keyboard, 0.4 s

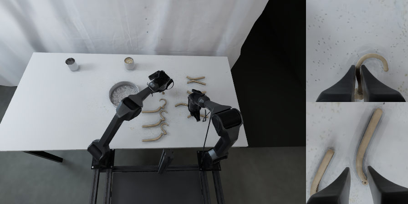R 267 982 441, 15 99 3, 23 0 -97, 29. L 63 978 612, -1 96 28, 86 -13 49, 8. Camera 1021, 1 89 47, 100 -1 0

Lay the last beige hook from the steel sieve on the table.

R> d4 f29 s4 x1 L> a3 f23 s1 x8
